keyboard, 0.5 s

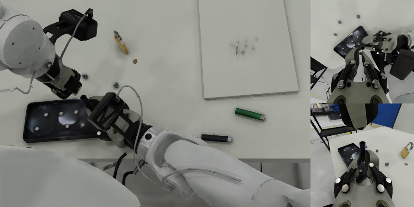R -274 793 423, -82 0 58, 58 0 82, 12. L -286 718 428, 10 98 15, 81 1 -58, 7. Camera 860, -15 87 46, 99 17 0

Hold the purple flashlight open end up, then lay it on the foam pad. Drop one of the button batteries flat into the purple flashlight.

R> x12 L> d7 f12 s1 x7
